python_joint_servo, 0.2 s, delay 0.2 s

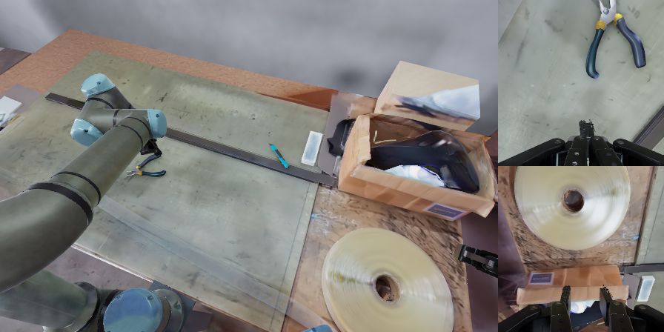R joints 44 -128 110 -95 -71 -41, 369 -332 433, 48 -1 -88, 0 100 -1, 34. L joints 113 -82 105 -114 -103 81, 450 539 177, 9 -21 -97, 84 54 -4, 1. Camera 106 10 905, 49 22 -84, 41 -91 0
right.servo_j([0.777, -2.226, 1.923, -1.652, -1.234, -0.724])
right.gripper.move(0.034)
left.servo_j([1.971, -1.427, 1.839, -1.988, -1.805, 1.407])
left.gripper.move(0.001)

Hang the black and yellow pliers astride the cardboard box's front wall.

left.servo_j([1.979, -1.411, 1.852, -2.014, -1.785, 1.445])
left.gripper.move(0.038)
